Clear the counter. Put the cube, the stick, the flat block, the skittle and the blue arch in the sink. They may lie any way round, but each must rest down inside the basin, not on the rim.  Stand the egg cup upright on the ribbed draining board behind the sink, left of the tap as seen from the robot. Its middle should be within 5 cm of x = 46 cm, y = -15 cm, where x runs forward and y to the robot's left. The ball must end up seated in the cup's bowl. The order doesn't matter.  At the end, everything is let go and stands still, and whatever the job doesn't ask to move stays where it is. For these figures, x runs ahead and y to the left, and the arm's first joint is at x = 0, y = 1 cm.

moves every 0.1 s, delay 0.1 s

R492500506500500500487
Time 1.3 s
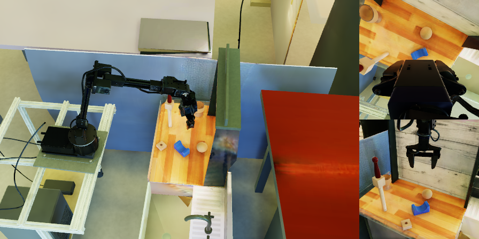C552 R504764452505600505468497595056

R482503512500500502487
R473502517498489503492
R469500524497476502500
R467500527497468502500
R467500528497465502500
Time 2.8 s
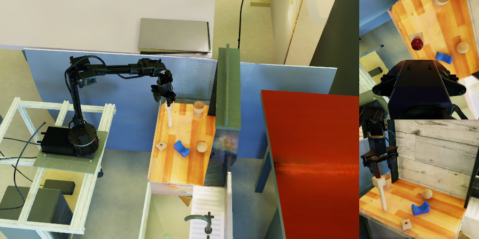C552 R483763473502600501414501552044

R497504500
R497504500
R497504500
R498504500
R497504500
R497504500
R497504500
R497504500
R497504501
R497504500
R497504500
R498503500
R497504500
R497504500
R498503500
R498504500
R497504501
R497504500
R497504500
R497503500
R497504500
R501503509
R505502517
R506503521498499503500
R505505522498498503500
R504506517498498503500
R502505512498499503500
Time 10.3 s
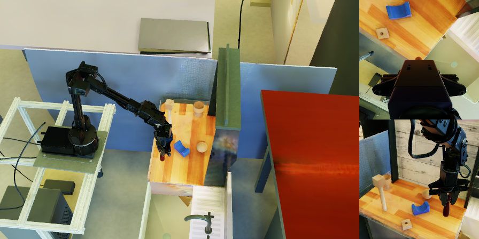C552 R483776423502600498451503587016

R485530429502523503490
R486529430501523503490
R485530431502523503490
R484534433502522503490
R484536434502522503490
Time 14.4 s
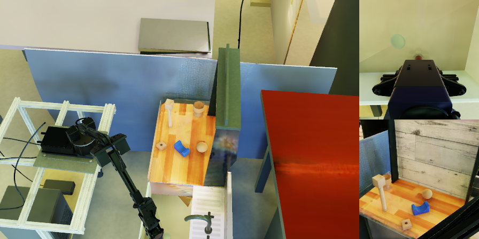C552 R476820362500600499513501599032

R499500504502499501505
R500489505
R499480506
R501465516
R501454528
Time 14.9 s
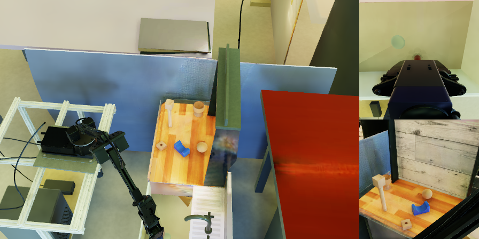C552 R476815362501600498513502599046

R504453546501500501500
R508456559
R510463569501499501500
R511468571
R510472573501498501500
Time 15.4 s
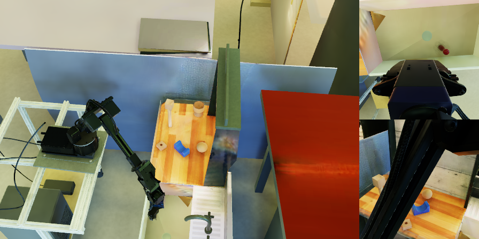C552 R478795384500600499518501598046

R510474574500498501500
R508474576501498501500
R507474577501497501500
R506475576501497502500
R506475576500496502500
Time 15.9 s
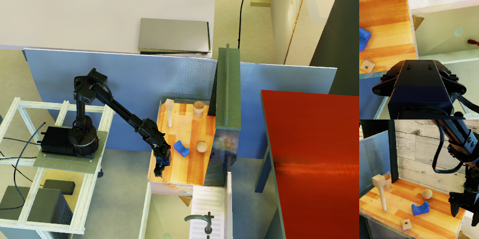C552 R483782416502600500525499597046

R504476577500496502500
R503477576500495502500
R503476577500495502500
R503476576500496502500
R502477575500496501500
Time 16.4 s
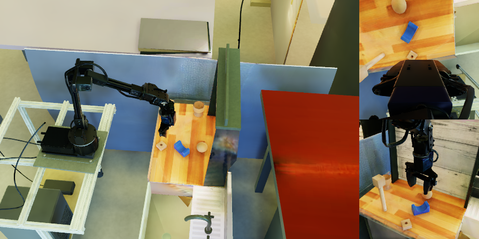C552 R487769450501600502530498595046

R502480574499496501500
R500487565498495503500
R498495557498494504500
R496510539498496504500
R496521524498497503500
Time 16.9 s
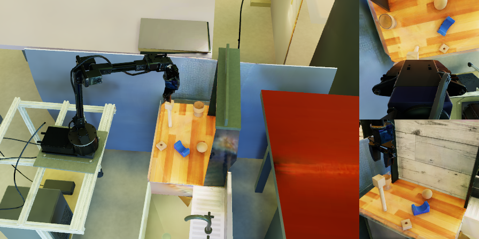C552 R490759479503600504529495596046

R496525511498498503500
R496524504498498503500
R496517500498499502500
R495511500498499503500
R496506500498499502500
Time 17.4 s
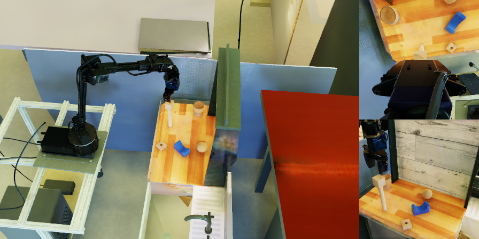C552 R489766483501600503528496596046

R496505500
R497505500
R497505500
R496505500
R497506500498499502500
R496505500498499502500
R496505500
R497505500
R497505500
R496505500
R496505500
R497506499498499503500
R496505500
R496505500
R497505501
R497505500
R496505500
R496505500
R496505500
R496505500
R497505500
R496505500
R496515501
R495527501
R495534502
R494536501498499503500
R494528500498500503500
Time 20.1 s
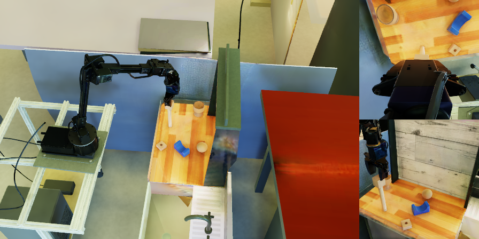C552 R490772483502600503527496596046

R494522499498499503500
R495514500499499503500
R495509500499499503500
R495506499498500502500
R496505499
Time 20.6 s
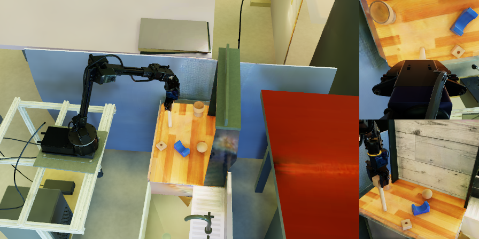C552 R490779483501600503528497596046

R496505500499499502500
R496505500
R495506500498499503500
R496505500
R496505500499499502500
R495505500
R496505500
R496504500
R495504500498499503500
R496504500498499502500
R496505500
R496505500
R496505500
R495505500499499503500
R496505500
R495505499498499502500
R495504500
R496505500
R496504500
R496505500
R496505499499499502500
R495503499499499503470
R493502498499499503470
R494500498498499502481
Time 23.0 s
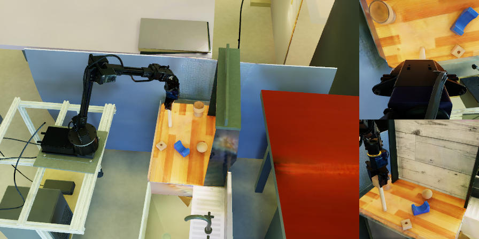C552 R490779484501600503528497596035

R495500498498499502489
R495499499499499502489
R495497499499499502489
R496491500
R496487499498500503490
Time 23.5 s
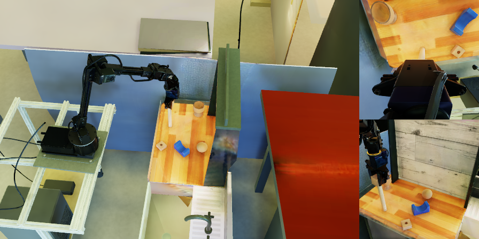C552 R489778483502600503528497596028

R495490485
R497494472
R494505451
R495513433
R494517425499502501490
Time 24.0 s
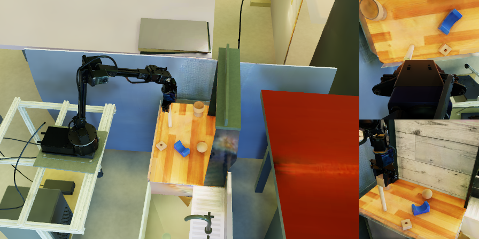C552 R487776473499600501523499597028

R493518425500502501490
R491517425500502502490
R491517425500502502490
R490516426500502502490
R489517426500503502490
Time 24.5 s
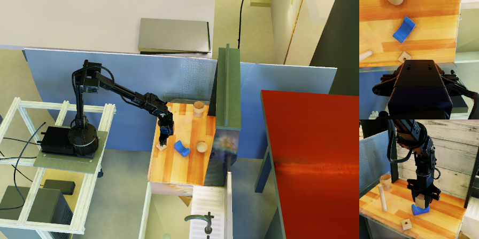C552 R485783440501600501516499599028

R488523428500503503490
R485530431501503504490
R485541438501502504490
R488548444501502502490
R488560459502502504490
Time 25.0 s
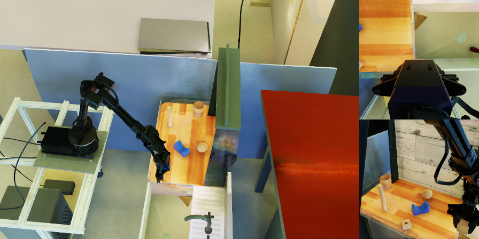C552 R482794410502600499512501599028

R488567470502503504490
R489567485503501504490
R489564495503501505490
R491551502503500504490
R493541506502499504490
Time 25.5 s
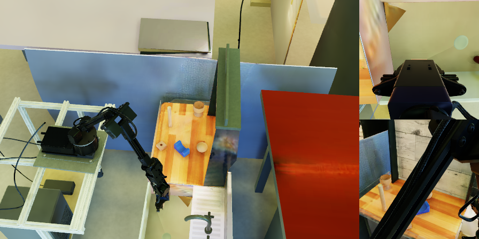C552 R481821399501600499513501599028

R495529507502499503490
R497521507502498503490
R497512506501499502490
R497507504
R497504504
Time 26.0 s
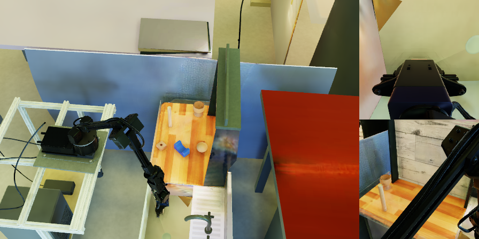C552 R480830399500600499513500599028

R497504504
R497504504
R496504505501498502490
R497504505501499502490
R497504504
R496504504
R497503505
R496504504
R497504505
R497504505
R497503504
R497504504
R497504505
R497504505
R497503504
R497504505
R497504505
R497504504
R497503504
R497504505
R497503504
R497503504
R497503505502499502517
R497503505501499502517
R497501504501499502512
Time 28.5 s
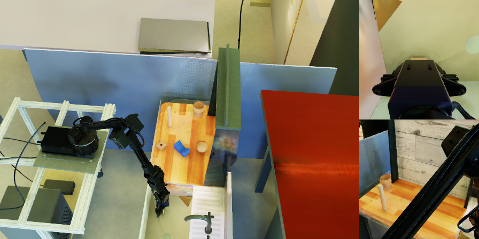C552 R480830399500600499513500599037

R497499504
R496489505502499502500
R496480504502499502500
R498461503
R497448504
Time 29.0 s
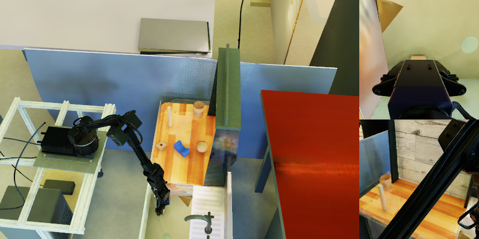C552 R481825399501600499513500599043

R499437510503492501500
R501432515505485500500
R502438528510474497500
R504445538513467495500
R504456549514465494500
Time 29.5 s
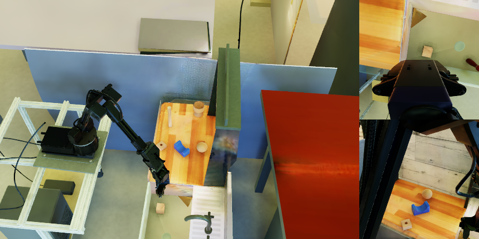C552 R481798404502600507493493600043

R505465556514465493500
R504476563514464491500
R503483567514464490500
R502487570514464489500
R502488570514464487500
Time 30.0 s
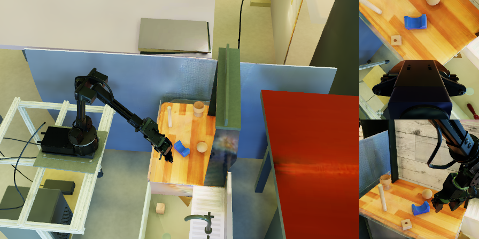C552 R484781431508594533432481571043

R501490571514464486500
R500490571513465485500
R499492568512470486500
R498494565510475488500
R497499553505484494500
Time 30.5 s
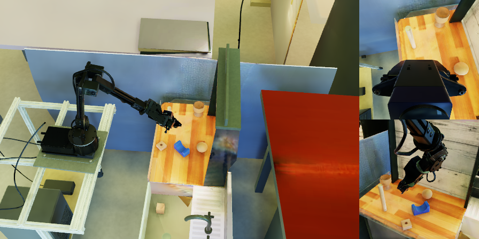C552 R488775461510582556403496523043

R495503543502491499500
R497510529501495500500
R496516519501496502500
R496514510500498503500
R495508506500498502500
